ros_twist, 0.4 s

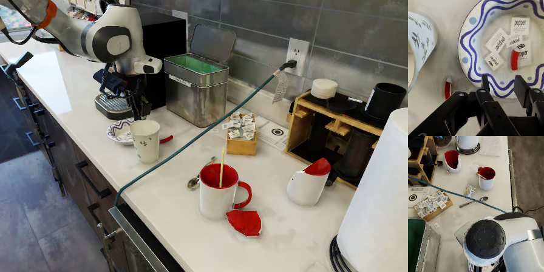R 587 172 72, 2 -1 -100, -2 100 -1, 37. Camera 246 -576 533, 53 64 -55, 78 -63 1

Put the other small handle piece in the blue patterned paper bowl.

twist: {linear: {x: 0.083, y: -0.129, z: -0.028}, angular: {x: 0.03, y: 0.00, z: -0.05}}
gripper: {position: 0.036}
